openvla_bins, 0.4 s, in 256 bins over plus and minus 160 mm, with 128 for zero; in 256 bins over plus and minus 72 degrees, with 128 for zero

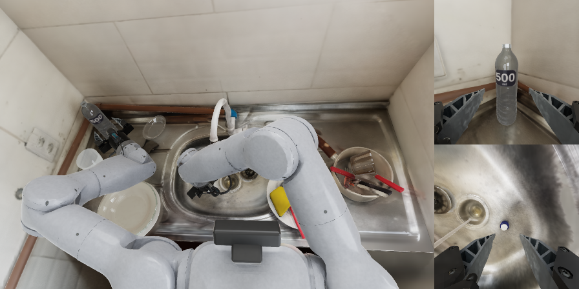R -39 166 938, 7 42 91, -71 66 -25, 43. L -433 -68 958, -71 -53 46, 68 -68 27, 81. Camera 882, -11 -47 -88

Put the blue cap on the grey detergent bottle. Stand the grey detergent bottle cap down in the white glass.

128 129 134 127 128 122 129 120 124 135 128 128 128 254
